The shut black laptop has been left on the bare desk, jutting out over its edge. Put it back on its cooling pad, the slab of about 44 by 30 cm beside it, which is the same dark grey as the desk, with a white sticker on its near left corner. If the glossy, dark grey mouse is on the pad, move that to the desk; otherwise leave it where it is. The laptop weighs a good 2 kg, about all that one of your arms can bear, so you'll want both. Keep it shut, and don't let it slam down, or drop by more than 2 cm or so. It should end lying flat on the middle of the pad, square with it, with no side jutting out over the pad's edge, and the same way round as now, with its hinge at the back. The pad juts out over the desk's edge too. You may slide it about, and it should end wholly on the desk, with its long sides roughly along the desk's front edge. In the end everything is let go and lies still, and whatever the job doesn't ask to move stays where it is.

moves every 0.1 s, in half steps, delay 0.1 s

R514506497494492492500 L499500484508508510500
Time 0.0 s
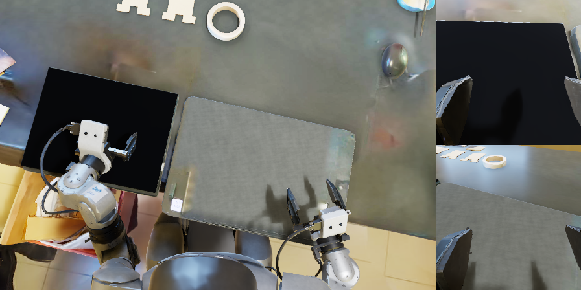C582 R556681256476529593597501525079e546657173 L452690287523563574597492477080e457678218

R528512497485484485500 L497502468515516521500
R540516494481478481500 L496496462523522529500
R544514494481480481500 L494488466527526531500
R548514492479480481500 L496488466527526531500
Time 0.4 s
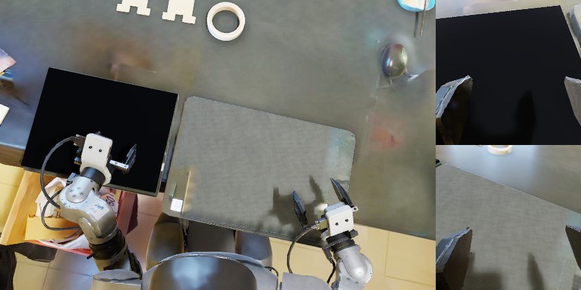C582 R560683255469538587593494535079e553656174 L451692280523561576594505467080e459679209

R548514494479480481500 L496488464527526531500
R550514494481480481500 L496488464527526531500
R550514494481482481500 L496488464527526531500
R550514494481480477500 L496492462527524531495
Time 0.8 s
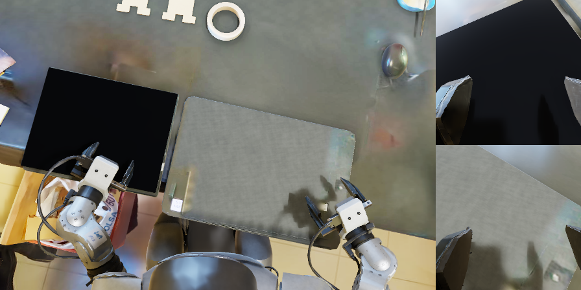C582 R567686254463553576586489549079e563653177 L451692273525555580585527455080e461676196

R552514494481480477500 L498492462525524529495
R552512494481480477500 L496492460525524529500
R554512493481480477500 L496494460525524529500
R554510493483480477500 L494496456525524531500
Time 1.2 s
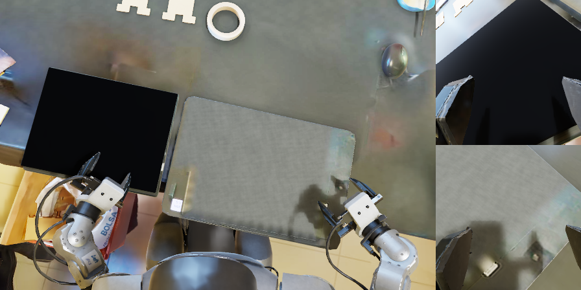C582 R574689253460566563577486563079e571650182 L450691266528548583571548449076e461672187

R554512495483480477500 L494494456525524531500
R552512496481480477500 L494494454523524531500
R554512493481478475500 L492496454523524531500
R554512493481480477500 L492502456523524531495
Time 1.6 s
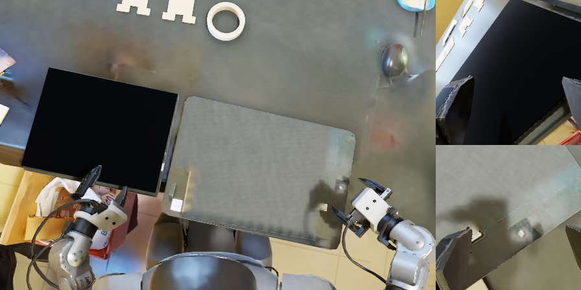C582 R581692251461578549565486575079e577647188 L450691259533541585552567447076e459668181

R554512493481480477500 L494508456523522531495
R552512494481480477500 L496516460525520529500
R552512494481478475500 L498524464525520527500
R544518496481478477500 L503534472527520525500
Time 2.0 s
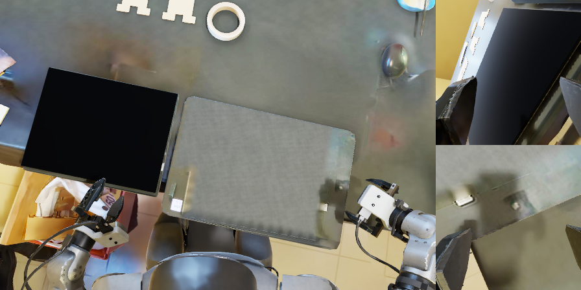C582 R589695249466588533552488585079e581644195 L451693254538534586532583454072e458668182

R540524496481478477500 L505540474527520523500
R530534495481480477500 L509550476525520521494
R524538495481480475500 L511558471523518519494
R518540499481480475500e506498534 L509566472517518521495
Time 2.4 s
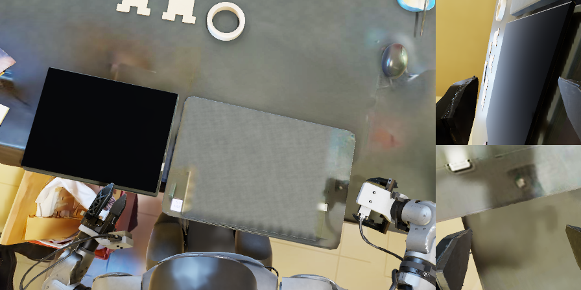C582 R592701248472595518538494592079e583644201 L453698252545520587515594471068e457673189

R516540501483482477500e503500532 L509556482521518523500
R514532501487486481500 L511542487521516517500
R512528501489490484500 L512536489517510511500
R512516503493494488500 L508524492510504508500
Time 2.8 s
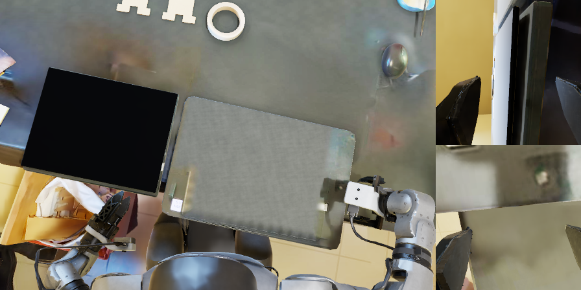C582 R592708247481598505525500597079e583645206 L455706250553515583500598482065e450670188

R512510505498498490500 L502518492506502506500
R512500505500500492500 L496508494
R512496509 L494506494
R510494510 L492502494
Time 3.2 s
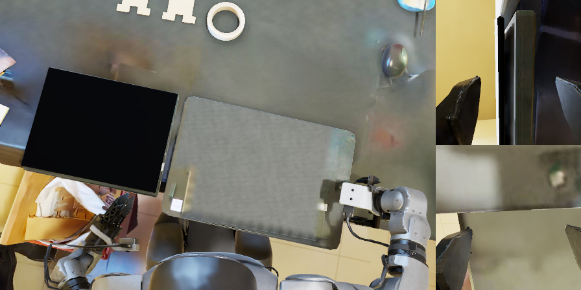C582 R593711247485599501522503597079e583646207 L457709250555512582497599487065e448669189

R510494510 L492502496
R510494510 L492502494
R510494510 L492502496
R510494508 L492500496
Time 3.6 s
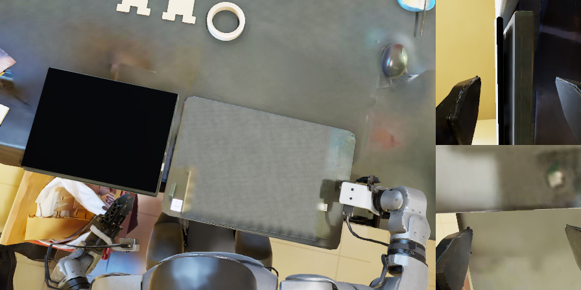C582 R593711247485599501522503597079e583646207 L457709250555512582497599487065e448669189

R506494506 L494500496
R506494506 L496500498
R504494506
R502496504
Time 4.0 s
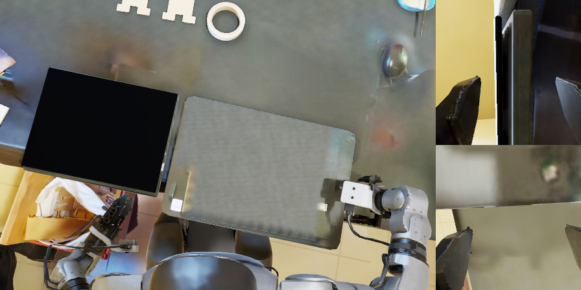C582 R594710248486599501523502597079e583646208 L456709249555513583497599486065e448669189

hold
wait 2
L513500515508500498493
L523500531514500497493
L534500540518500495490
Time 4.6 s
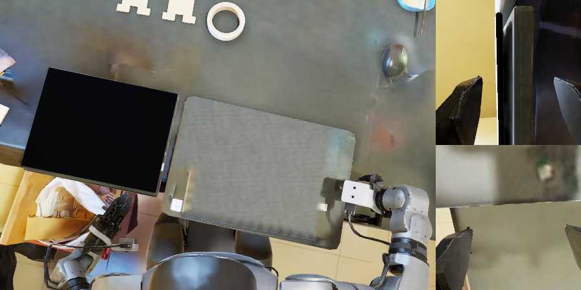C582 R594710248486599502523501597079e583646208 L456709251554511583497599489060e448669190

L538502540518502495493
L532502533514502495487
L527502527510502498490
L519500515504502498460e492500510
